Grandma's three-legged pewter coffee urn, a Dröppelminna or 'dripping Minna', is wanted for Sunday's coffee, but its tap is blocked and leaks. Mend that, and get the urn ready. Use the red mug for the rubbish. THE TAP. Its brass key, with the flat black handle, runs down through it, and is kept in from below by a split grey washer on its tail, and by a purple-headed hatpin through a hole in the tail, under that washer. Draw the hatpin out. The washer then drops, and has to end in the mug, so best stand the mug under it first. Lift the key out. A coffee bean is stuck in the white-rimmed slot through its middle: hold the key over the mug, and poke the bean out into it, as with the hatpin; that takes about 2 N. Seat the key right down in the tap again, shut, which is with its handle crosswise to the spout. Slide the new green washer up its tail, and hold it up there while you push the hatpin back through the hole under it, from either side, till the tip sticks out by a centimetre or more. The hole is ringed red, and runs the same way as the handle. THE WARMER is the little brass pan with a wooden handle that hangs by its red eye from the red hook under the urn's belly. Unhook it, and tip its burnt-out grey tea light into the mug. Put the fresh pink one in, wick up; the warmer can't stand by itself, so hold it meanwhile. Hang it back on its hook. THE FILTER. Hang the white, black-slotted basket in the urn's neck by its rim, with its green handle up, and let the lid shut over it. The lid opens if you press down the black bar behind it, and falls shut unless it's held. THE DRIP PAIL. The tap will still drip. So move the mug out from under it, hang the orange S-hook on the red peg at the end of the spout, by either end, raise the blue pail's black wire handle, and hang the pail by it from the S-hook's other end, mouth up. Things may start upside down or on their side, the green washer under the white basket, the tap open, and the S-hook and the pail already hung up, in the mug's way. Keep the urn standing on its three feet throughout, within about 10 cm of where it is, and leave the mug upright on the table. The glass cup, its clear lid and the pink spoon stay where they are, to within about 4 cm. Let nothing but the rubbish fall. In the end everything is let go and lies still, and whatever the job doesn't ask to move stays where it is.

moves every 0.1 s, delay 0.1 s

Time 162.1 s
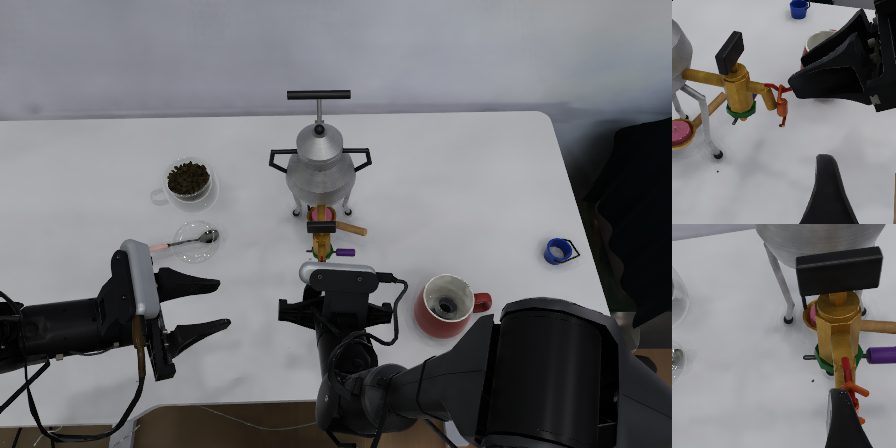C561 R499666325490552585598519500031 L466649307586542530533499406043

R527497512489515518506
R531503512489516517500
R535508512489516516506
R539511512488516516500
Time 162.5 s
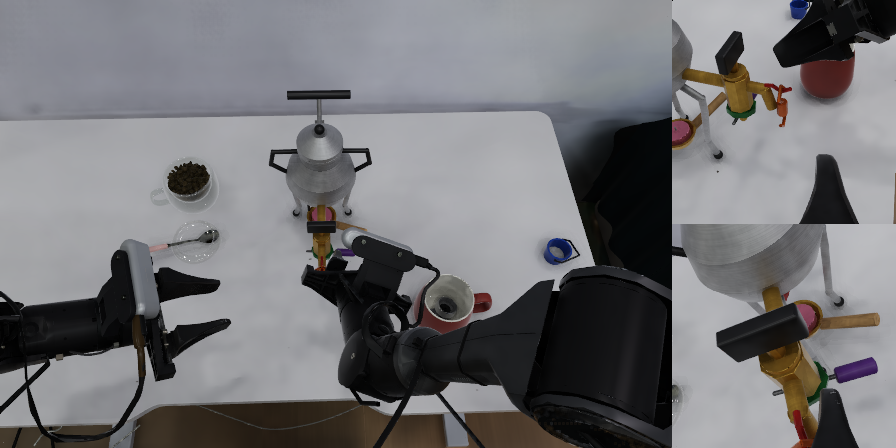C561 R508666330493561579591536480039 L466649307586542530533499406043

R540511512489516515506
R539511512490515514500
R528507508493511510500
R528506507493510509500
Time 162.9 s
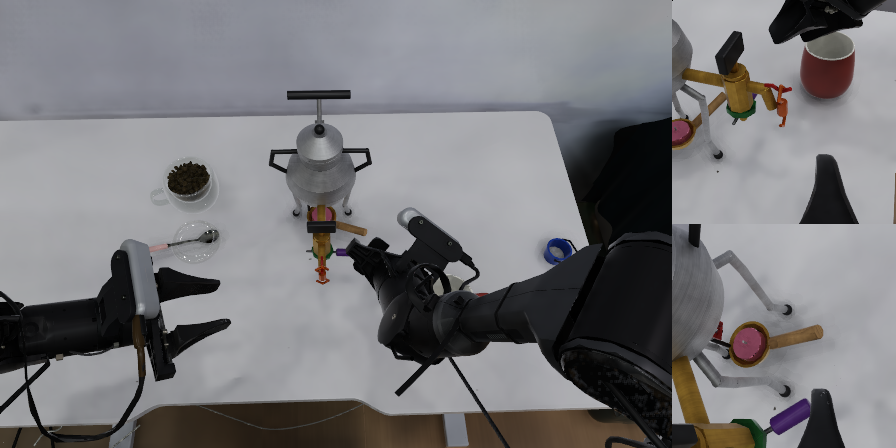C561 R521671334498570572578546458045 L466649307586542530533499406043

R532507508492511510500
R528505507494510509500
R530506508493511510508
R533507508493512510508
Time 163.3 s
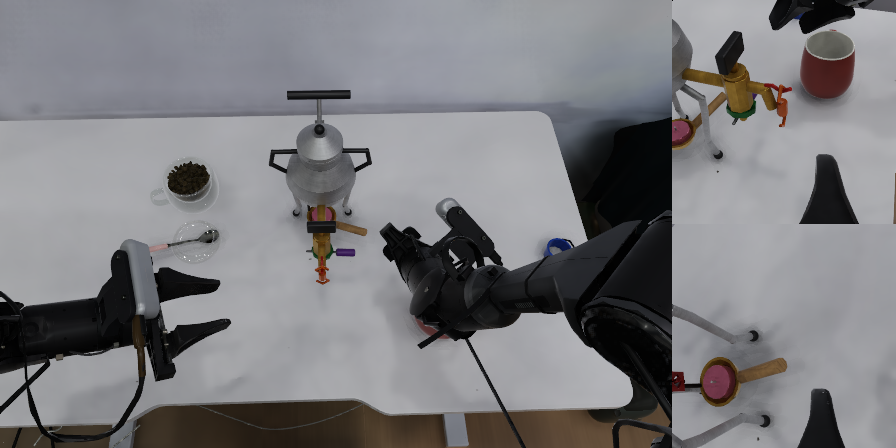C561 R531674337500575566567549444047 L466649307586542530533499406043

R528505506494510509500
R531506506493511509500
R534507507493512510500
R528506505494510508500
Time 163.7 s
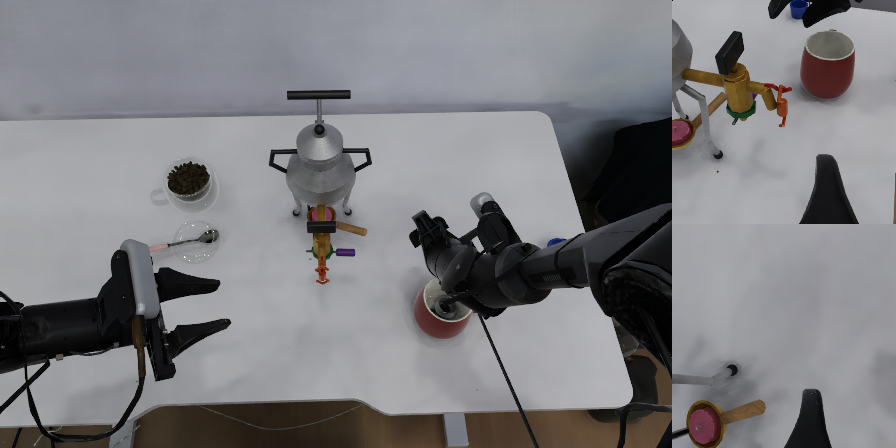C561 R541677340500581559554550432053 L466649307586542530533499406043

R530507505493511508508
R533510505492512509508
R528508505493510508500
R529509506493511508500
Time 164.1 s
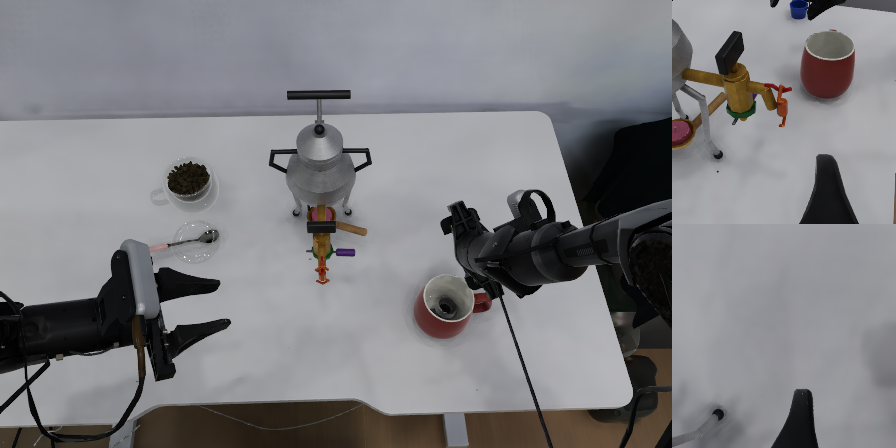C561 R552679343500585552538548421060 L466649307586542530533499406043

R532512506492512509500
R526511504493510507500
R528511504492512508508
R531512505491512508507
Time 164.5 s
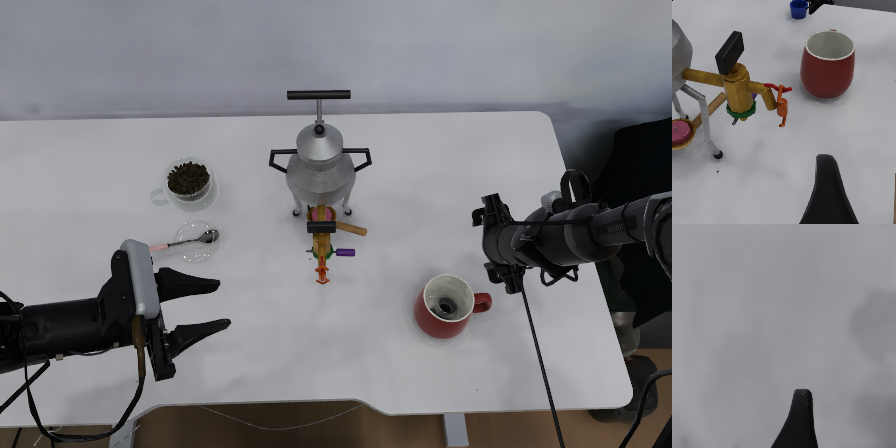C561 R562683345499589545523544413062 L466649307586542530533499406043

R525510504492510507500
R528511504491512507500
R531512504490514508500
R525509504492512507500
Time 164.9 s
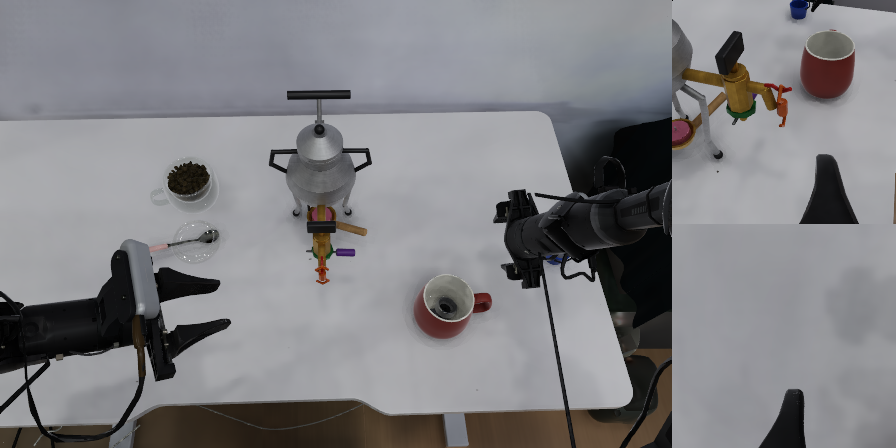C561 R571687347497593538507538408067 L466649307586542530533499406043

R528510503490513506500
R532512503489513507500
R525510501491511506500
R528510500491512506500
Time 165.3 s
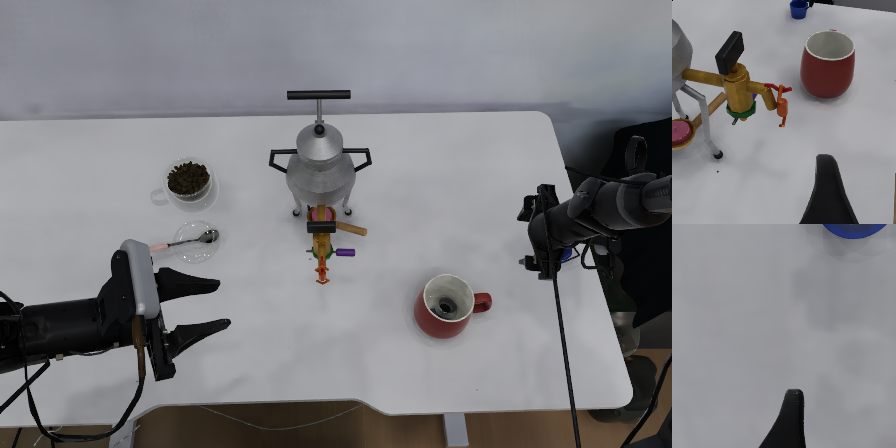C561 R581690349495596529490528405067 L466649307586542530533499406043

R531511502489514507500
R524508502492511505500
R524507500491511505500
R523507500491511505500
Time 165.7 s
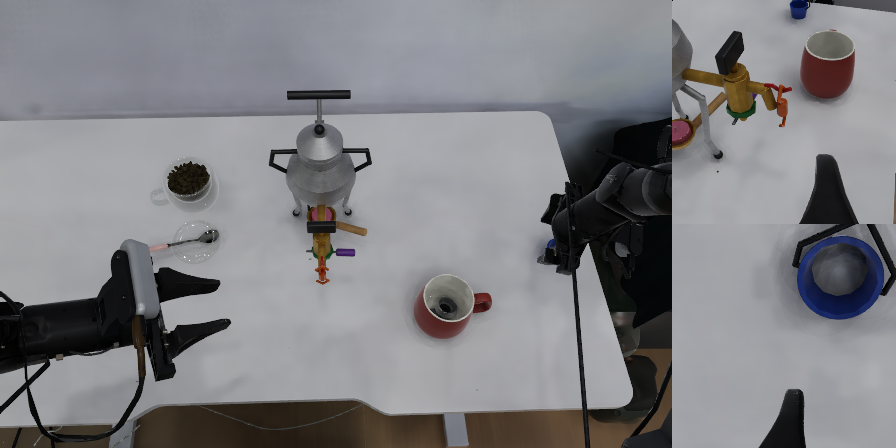C561 R591693350493598521475518405067 L466649307586542530533499406043

R522507501491511506500
R516505498493508504500
R512504498494507504500
R511504499495506503500
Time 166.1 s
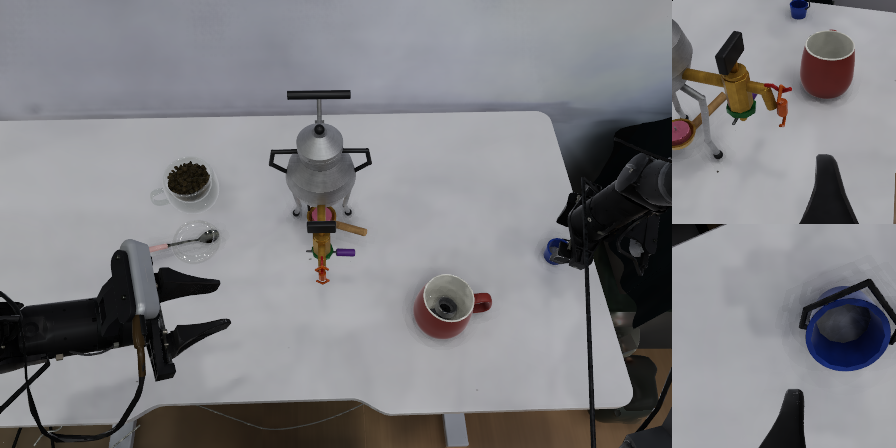C561 R598695351491599514464510407067 L466649307586542529533499406043

R511503499495506503500
R510503499496505502500
R508502499496505502500
R508502499496504502500
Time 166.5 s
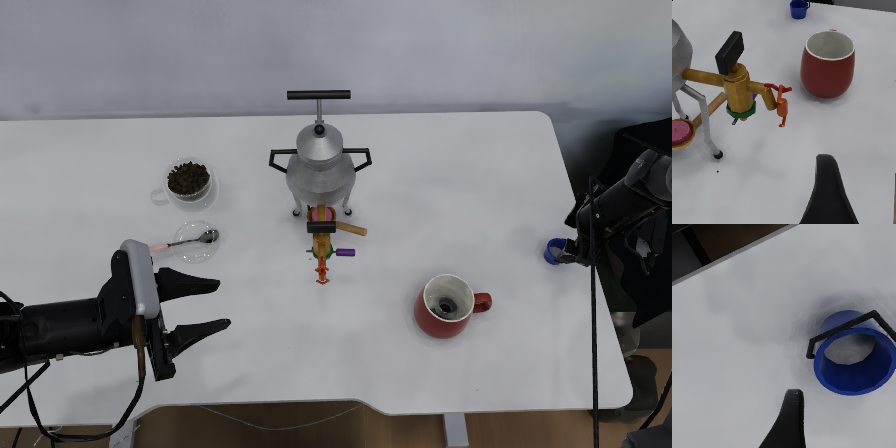C561 R602697352489599510458505409067 L466649307586542529533499406043

R508502499496504503500
R508502499496504503500
R504501498497503502500
R501500498
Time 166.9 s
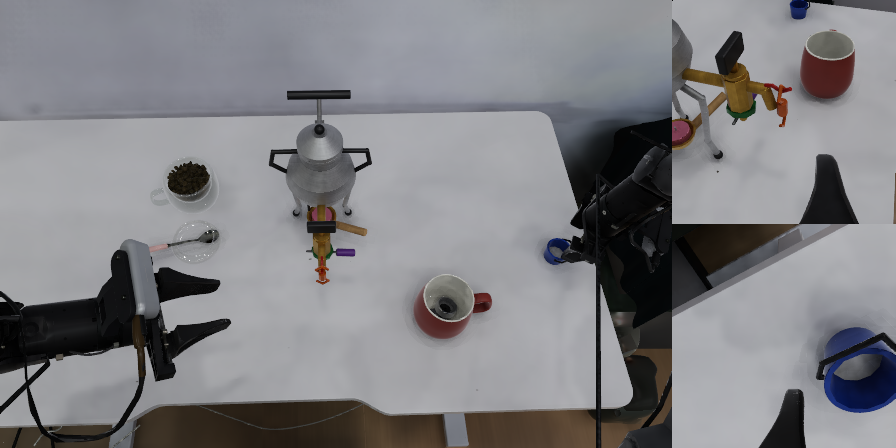C561 R604697352488599508455501411067 L466649307586542529533499406043

hold
hold
hold
R498504498499502499500
R497509497498504498500
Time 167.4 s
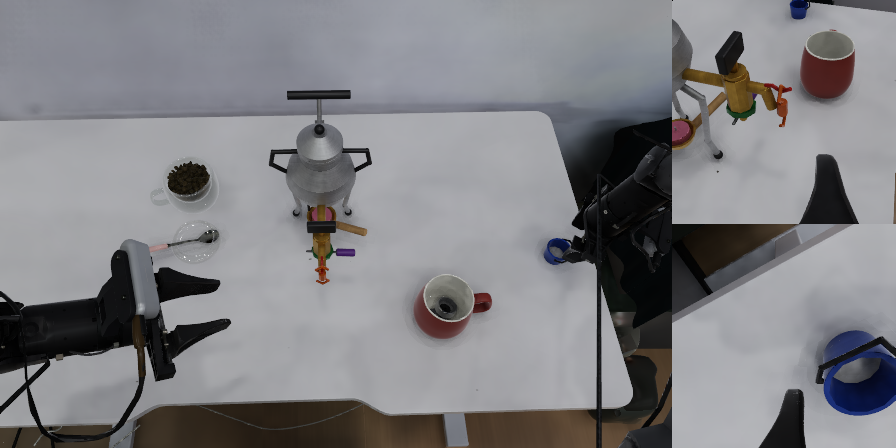C561 R604697352487599507453500412067 L466649307586542529533499406043

R497519499499503498500
R495527500
R496523502
R497515503
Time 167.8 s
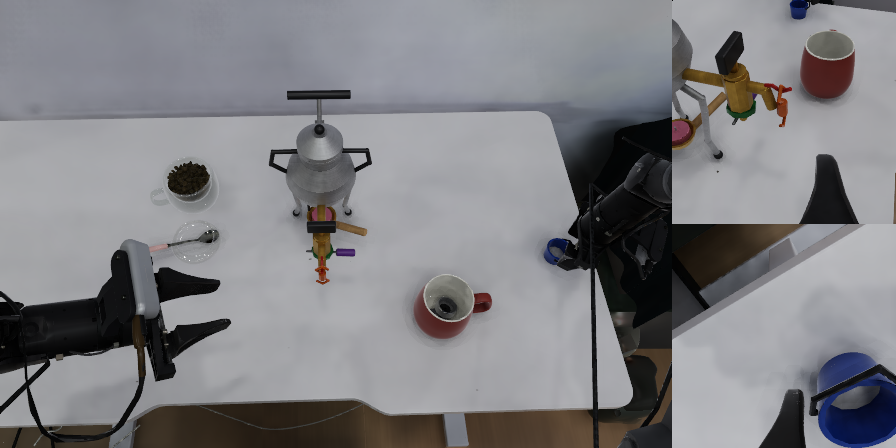C561 R604703350489599504450498413067 L466649307586542529533499406043

R498506505
R498501506
R498500506502500499494
R498499505502500499494
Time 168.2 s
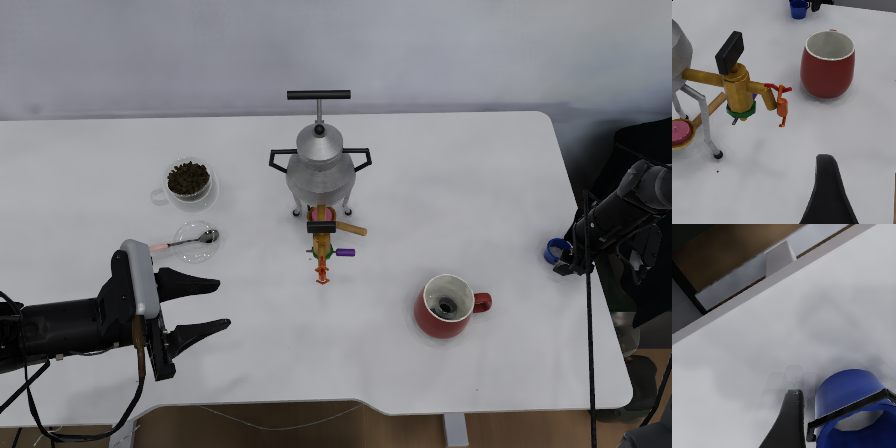C561 R603706350489599503450498413066 L466649307586542529533499406043

R499499505
R499500504
R499500503
R499499502
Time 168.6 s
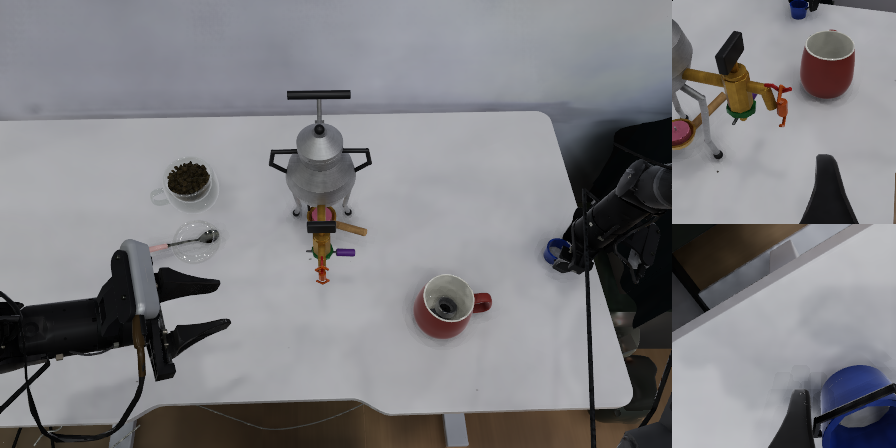C561 R603706351490599505451499413062 L466649307586542529533499406043

R499500501500500500460
R500500500500500501460
R500500500500500501460
R500500500500500500460
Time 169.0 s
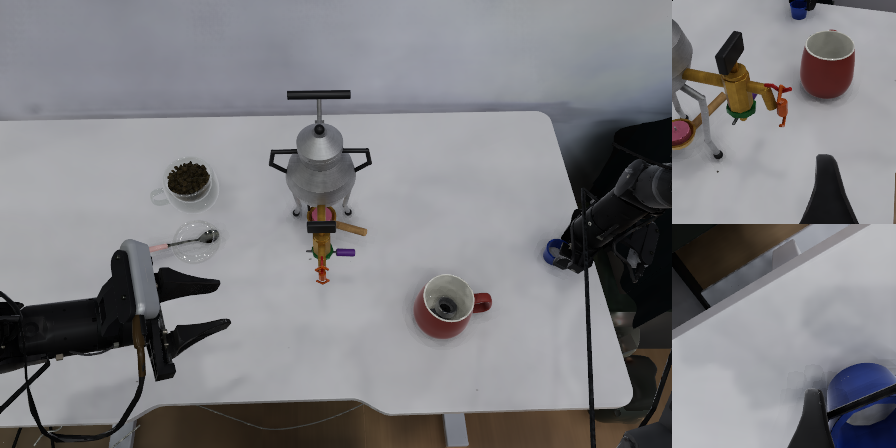C561 R603706351490599505451499413051 L466649307586542529533499406043

R500500500500500500460
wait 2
R500496500
R501492500
R501482500
R500471500
R491473500503493497490
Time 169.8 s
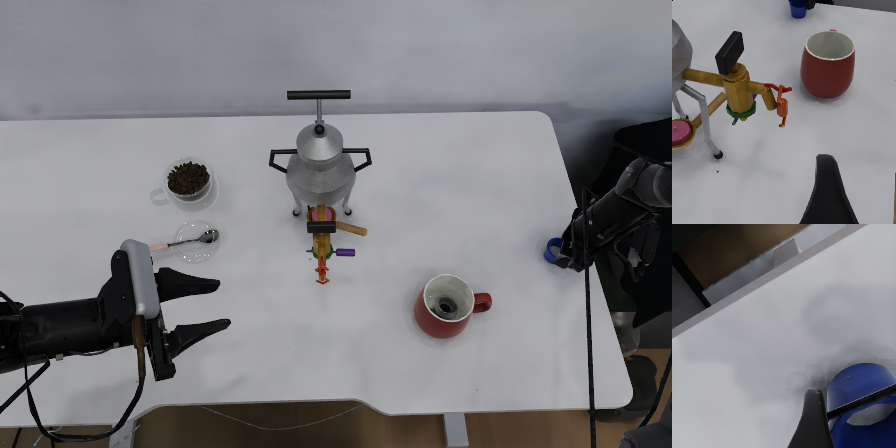C561 R603704352490599506451500413051 L466649307586542529533499406043

R482481499505486495490
R476489499507480492490
R474491502509477491490
R476490504510477490490
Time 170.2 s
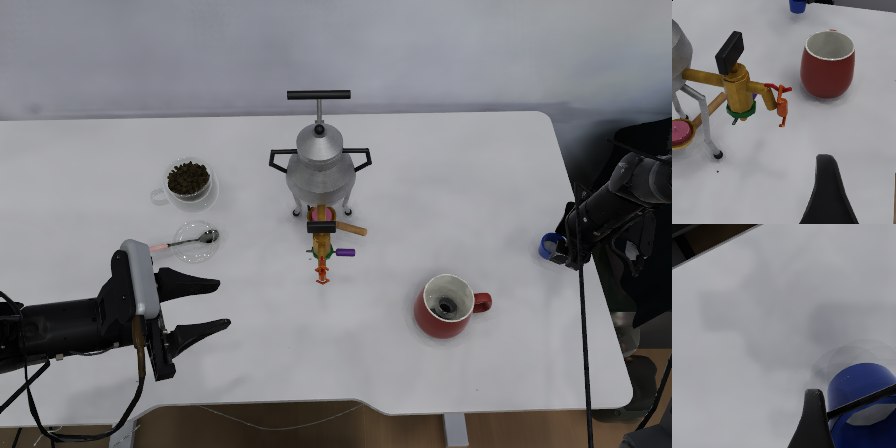C561 R597699351493599509462505407051 L466649307586542529533499406043

R476489504510477490490
R477489504510477491490
R476489504511477491490
R476489504511476491490
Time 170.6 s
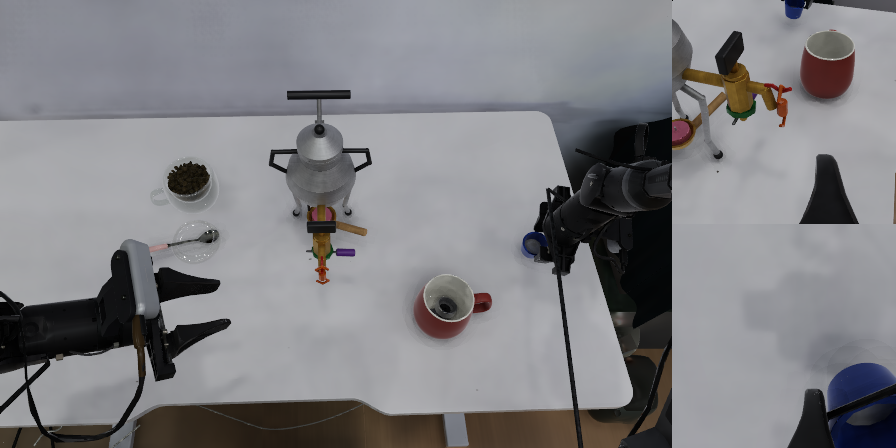C561 R589697351498598518487517402051 L466649307586542529533499406043

R475489504511476491490
R475489504511476491490
R475489504511476492490
R475489504512477493490
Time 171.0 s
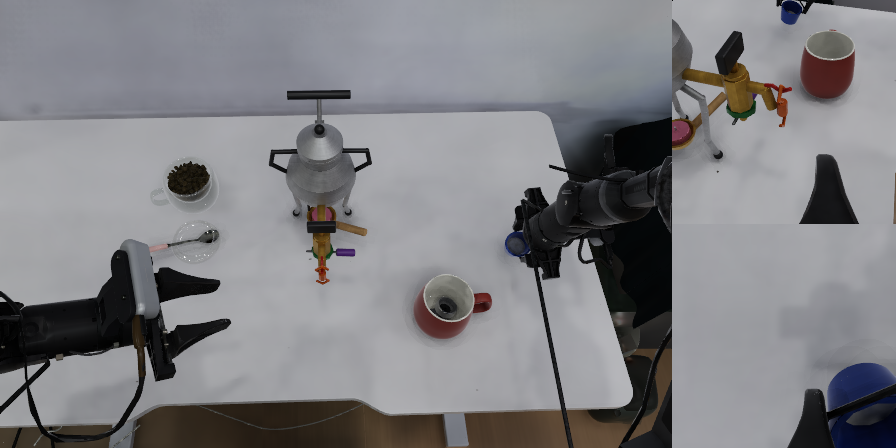C561 R581696351501596528514527405051 L466649307586542529533499406043

R474488503512477493490
R474488503512477493490
R474488503512476492490
R474487503512477492490
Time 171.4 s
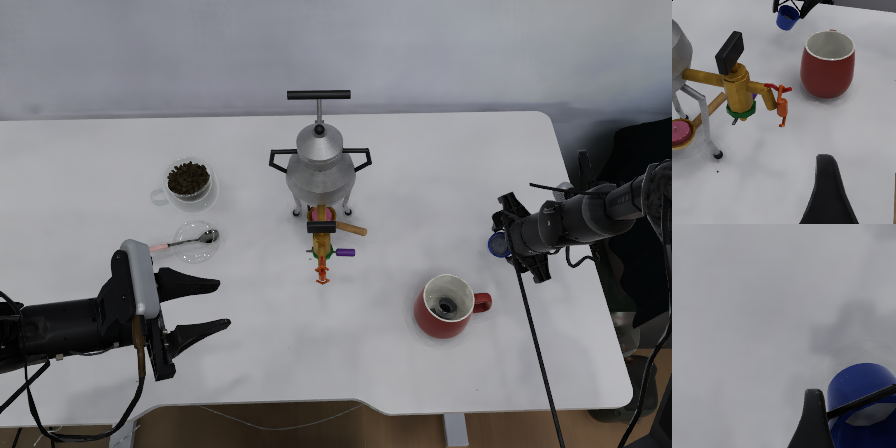C561 R573694351498593538539535415051 L466649307586542529533499406043

R474487502512478493490
R474487502513478494490
R474487502513477494490
R473487501513476494490
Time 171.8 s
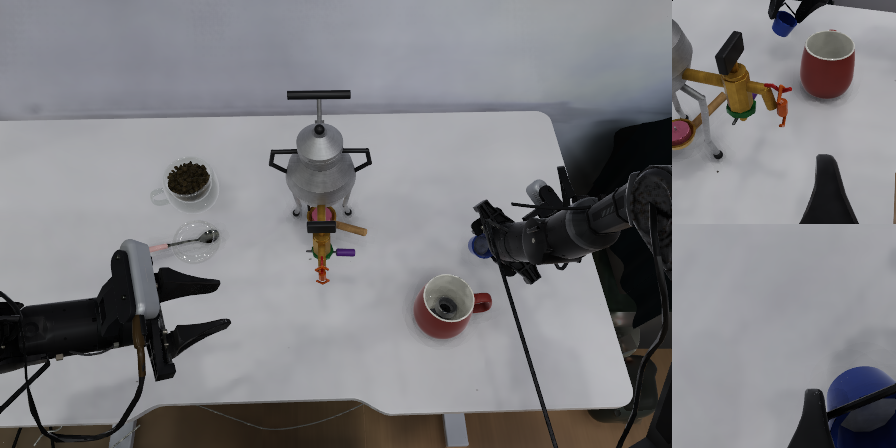C561 R565692350494588547559541431051 L466649307586542529533499406043

R473487501513476494490
R472487500512476494490
R472486500513476494490
R472487499513475494490
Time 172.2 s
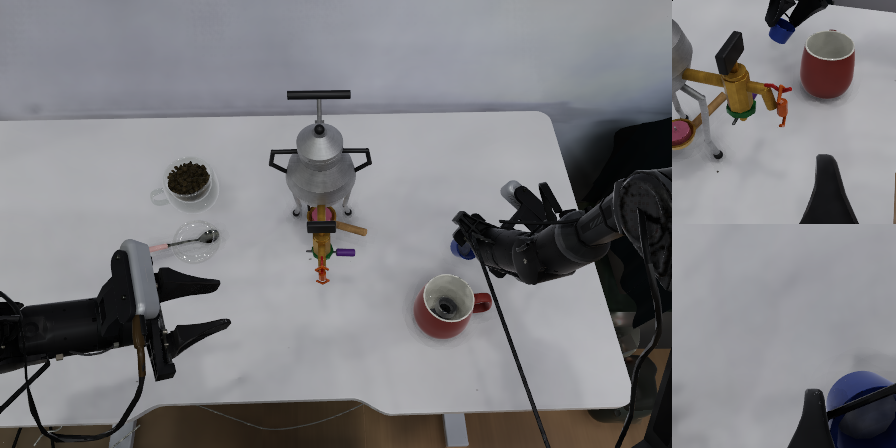C561 R557691349486583554576543452051 L466649307586542529533499406043

R471487499513475494490
R471487498513476494490
R471488496513476495490
R471490494512476495490
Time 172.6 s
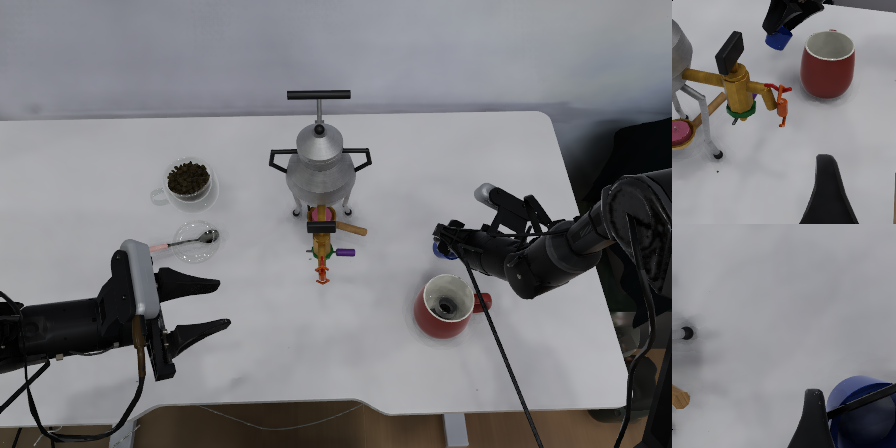C561 R549688349477577559588543479051 L466649307586542529533499406043

R471491493512476495490
R470492492512476495490
R470494490512476494490
R470495489512475494490
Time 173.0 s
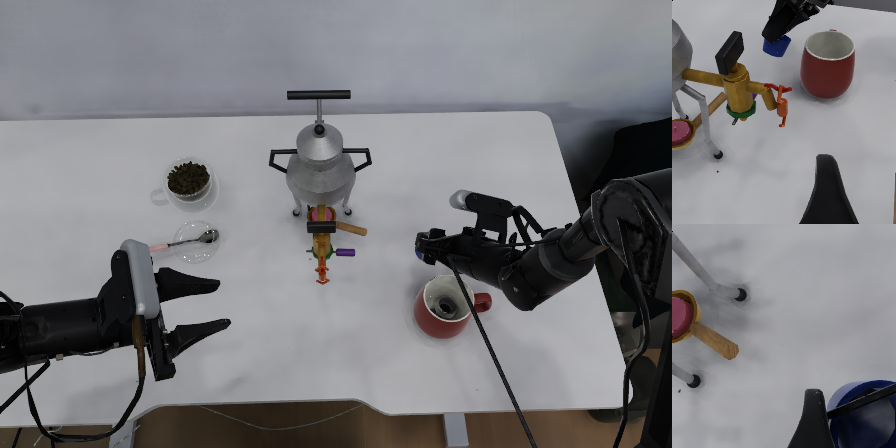C561 R540686347466572561592539506051 L466649307586542529533499406043

R471496488512475495490
R471496487511476495490
R470497486511476495490
R469498485512476496490
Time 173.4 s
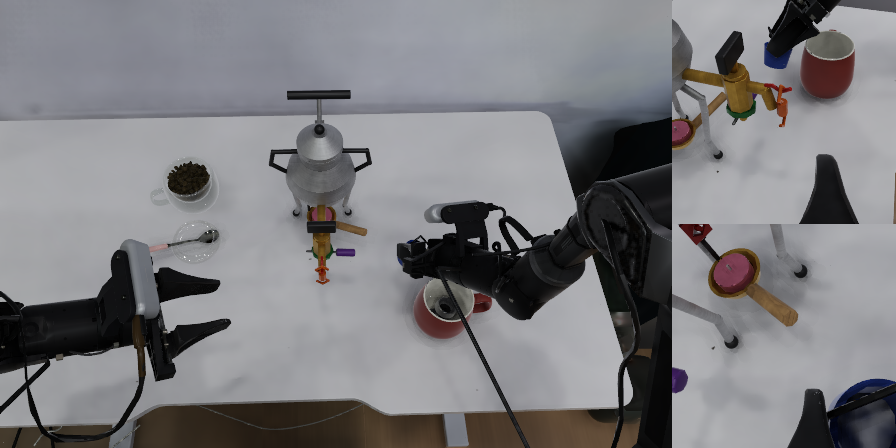C561 R532685344454567558589531533051 L466649307586542529533499406043

R469499485512476496490
R469500484512476497490
R469501484513476497490
R468503485513476497490
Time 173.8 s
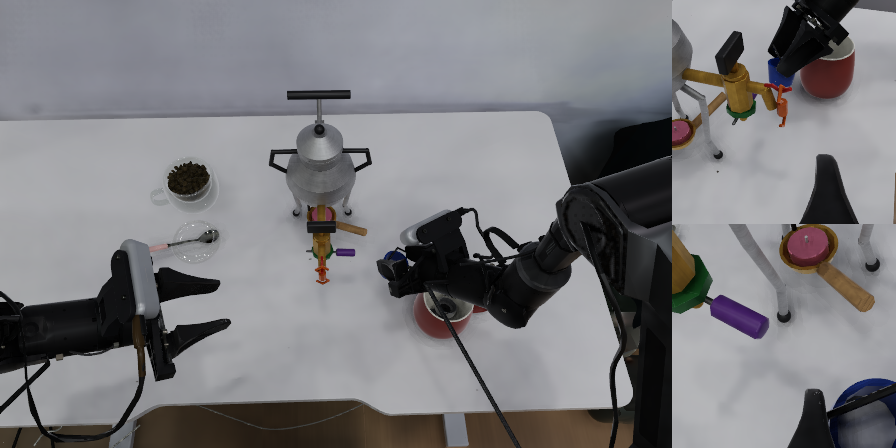C561 R523686339444564553579522557051 L466649307586542529533499406043

R466504486514476498490
R467506487514477499490
R470507487513479500490
R476505490511483500490
